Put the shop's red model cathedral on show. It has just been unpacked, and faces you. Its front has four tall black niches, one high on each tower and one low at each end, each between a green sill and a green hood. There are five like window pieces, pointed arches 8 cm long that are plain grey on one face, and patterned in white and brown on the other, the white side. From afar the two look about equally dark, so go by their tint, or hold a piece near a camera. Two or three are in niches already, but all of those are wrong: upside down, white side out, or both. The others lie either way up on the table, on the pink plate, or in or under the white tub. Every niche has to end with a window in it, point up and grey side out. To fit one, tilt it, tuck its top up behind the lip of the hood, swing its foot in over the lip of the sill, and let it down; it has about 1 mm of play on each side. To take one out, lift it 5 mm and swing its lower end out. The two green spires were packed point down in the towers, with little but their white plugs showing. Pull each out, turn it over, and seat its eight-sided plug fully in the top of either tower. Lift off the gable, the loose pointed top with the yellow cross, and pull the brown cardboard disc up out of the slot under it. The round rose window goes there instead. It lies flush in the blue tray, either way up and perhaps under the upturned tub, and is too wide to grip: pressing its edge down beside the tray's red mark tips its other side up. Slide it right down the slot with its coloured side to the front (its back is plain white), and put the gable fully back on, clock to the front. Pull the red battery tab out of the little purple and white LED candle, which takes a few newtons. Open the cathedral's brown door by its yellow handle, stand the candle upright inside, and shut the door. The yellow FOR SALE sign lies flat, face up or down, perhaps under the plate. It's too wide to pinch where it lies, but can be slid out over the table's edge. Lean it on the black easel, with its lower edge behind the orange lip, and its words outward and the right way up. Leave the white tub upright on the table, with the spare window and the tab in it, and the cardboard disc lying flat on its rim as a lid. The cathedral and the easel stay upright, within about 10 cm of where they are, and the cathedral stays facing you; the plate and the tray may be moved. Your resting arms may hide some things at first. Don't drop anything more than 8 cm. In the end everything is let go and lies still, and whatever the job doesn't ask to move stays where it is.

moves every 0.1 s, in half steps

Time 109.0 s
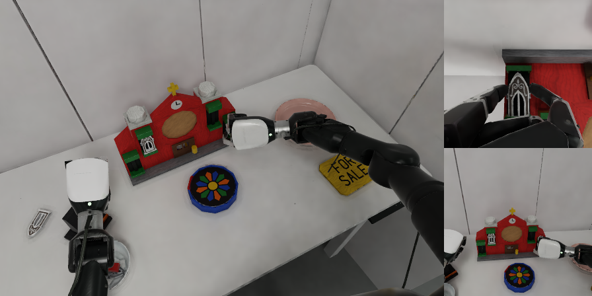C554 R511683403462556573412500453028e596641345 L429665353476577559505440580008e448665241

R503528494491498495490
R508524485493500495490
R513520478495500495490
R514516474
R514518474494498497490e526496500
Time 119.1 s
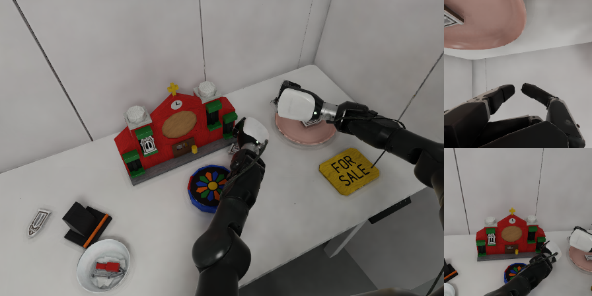C554 R549670426489543590401495490008e618637342 L519694393463591521550500586030e503641296

L502486500
L501470496
L505452495
L504460501
L497478504
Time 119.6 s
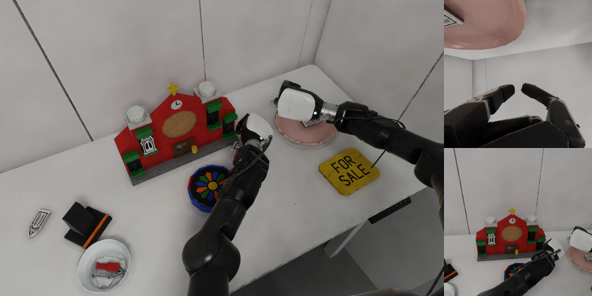C554 R549670426489543590401495490008e618637342 L521689391464591521551501586030e498642295

L495492503
L492496503
L495494503
L495494503
L495496503
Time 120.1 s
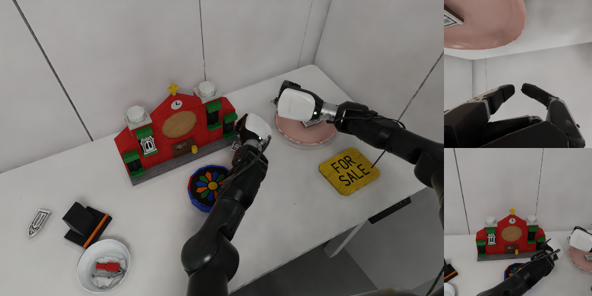C554 R549670426489543590401495490008e618637342 L520689391464591521551501586030e497643295

L497496504
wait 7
R500504500 L494492485500504484490
R500508502500500502500 L486486472498510469490
R500508502 L470484468499508462490
R496504499 L458488470499500462490
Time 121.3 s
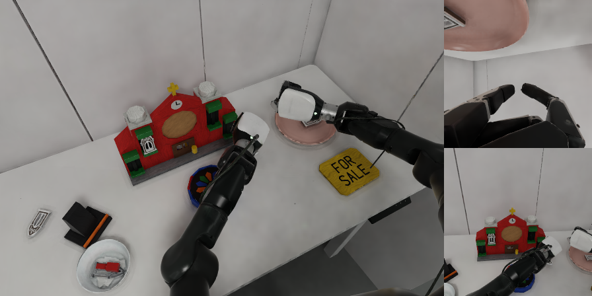C554 R550671426489543590401495491008e618638342 L520684388483596523554489583030e488647292

R496500497 L464490471499496462490
L478488469500496460490
L489484466498498459490
L493484465498498459490e461528464
R488494472504490501500 L493488467497500467490e466522469
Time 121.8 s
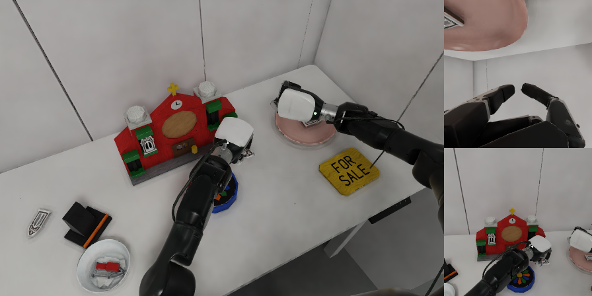C554 R549671426488543590401494490008e618638342 L518680381516596521547474584030e478654284

R480490443506480501500 L490490470495500475490
R474490426508474499500 L494490471495500475490
R488496444507482497500 L497492477497500481490
R488500444507482497508 L498492473496502483490
R483500435506480499508 L501488468493502479490
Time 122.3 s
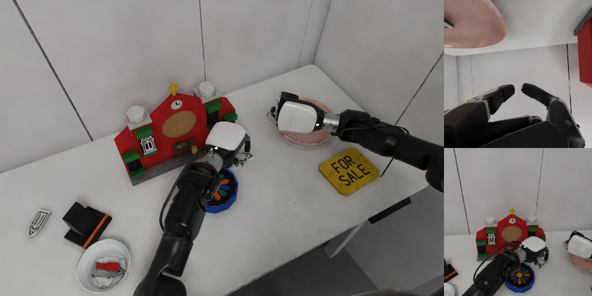C554 R543668412473537589404494474009e624638340 L518676375534592518542468585030e474658279

R478500424506476499505 L499482464493504477490
R486502443504484499500 L496490473496502483490
R485500445506484499511 L490488468494502485490
R483498437508480499511 L490482456491506480490e467508475
R480498425506478499508 L487476452491506479490e464506471
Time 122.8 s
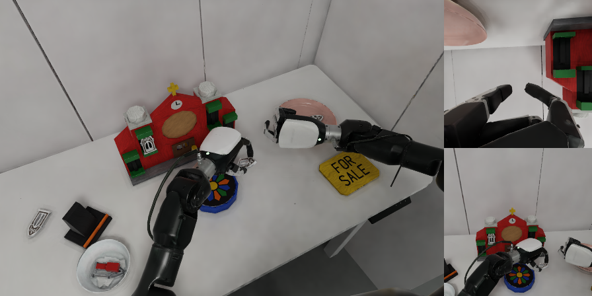C554 R538667398459532586409496458018e628638337 L518671367551586510540466585030e470660275

R487502446504484499500 L480488469495502489490
R487500446504484499511e512514484 L477488462493504489490
R485498437506480499511e512516484 L475478448488506482490
R480496425506478501507 L466472439488506482490
R485498447504484501500 L469482459493502489490
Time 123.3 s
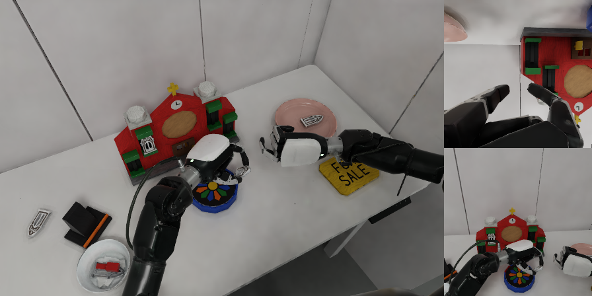C554 R534667383446528580417499444025e631640335 L514666356562579502540467586030e464662269

R485498445504484501511 L469484459493504489490
R483496437508480501511 L469480447490506484490
R478494424508476501508 L460474440490506484490
R487500446504484499500 L465486459493502491490
R487498446506484499511e504516488 L471488460493502489490
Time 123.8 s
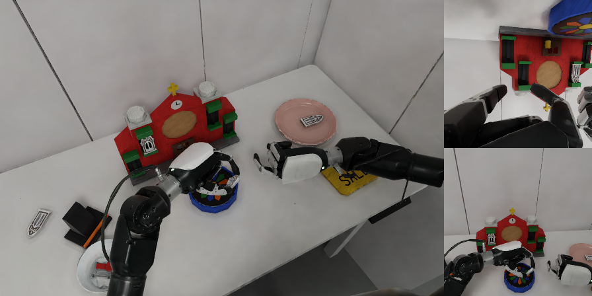C554 R530665371436524573425501434033e632640334 L509660346569572494540468586030e458662263

R485496437508482499511e504518486 L475480450492504483490
R480496425506478501508 L470476441491504479490
R484498443504484501505 L473488460494502487490
R484498445504484501509 L482502481
R481498437508480499508 L495504493
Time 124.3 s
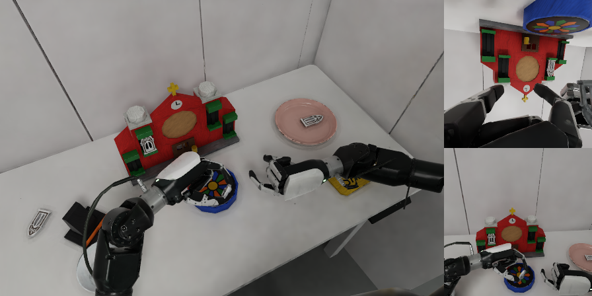C554 R526664357425518564436506423044e633642332 L504656337577562488539468586030e454663256

R475498422508476499506 L501502496
R482498443504482501500 L501500496
R480496443506482501500 L501502496
R479494436510478499500 L501500496
R476492430510476499500
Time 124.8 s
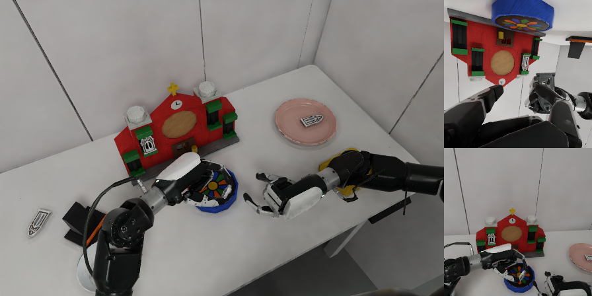C554 R522663344417514553448510415045e631643333 L504656337577562488539468586030e454664256

R483494449508482499500e486512500
R479498465510480499500e477510507
R475498474512480500500
R474500482512482498500
R477500495506490499500
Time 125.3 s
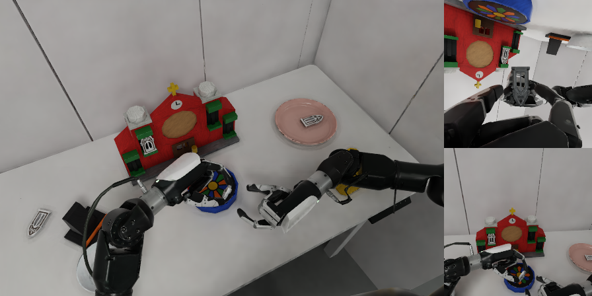C554 R517662335409510539463518409045e625645335 L504656337577562488539468586030e454664256

R479502503
R481504507
R483506506
R485506506
R485506506
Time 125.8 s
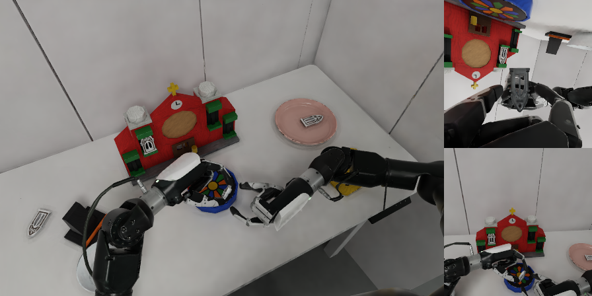C554 R513662336408510538464518409045e621645337 L504656337577562488539468586030e454664256

R485506504
R492506503e491490509
R496506501e497490508
R500504502
hold
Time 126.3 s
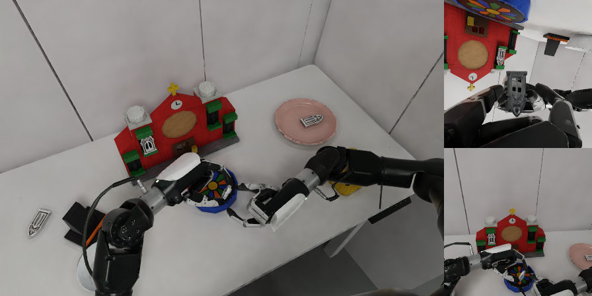C554 R511663336408510537465519408045e619645338 L504656337577562488539468586030e454664256

hold
hold
hold
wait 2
R491502505500502500500
R482502510500504502500
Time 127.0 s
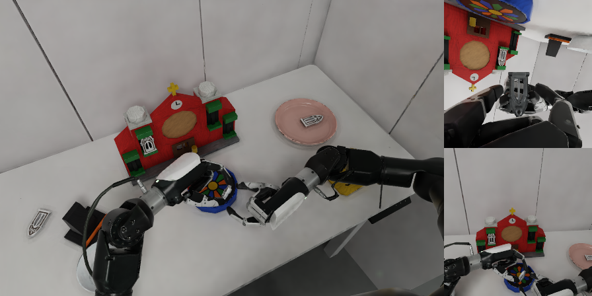C554 R511663337408511539464520409045e619644338 L504656337577562488539468586030e454664256

R480502509
R485502504501502504500
R488500502
R485502504
R485504506500502502500
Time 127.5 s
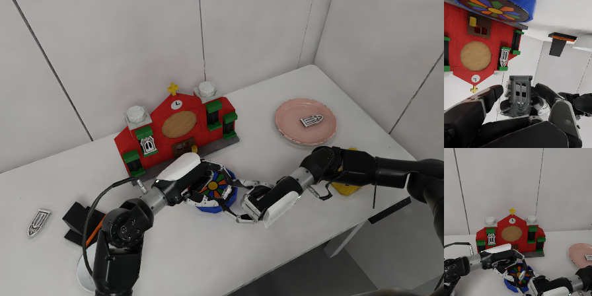C554 R508663339409509541461518410045e616646338 L504656337577562488539468586030e454664256

R483502506
R488502502
R492502501502500500471
R496500499502500500471
R498500500502500500487
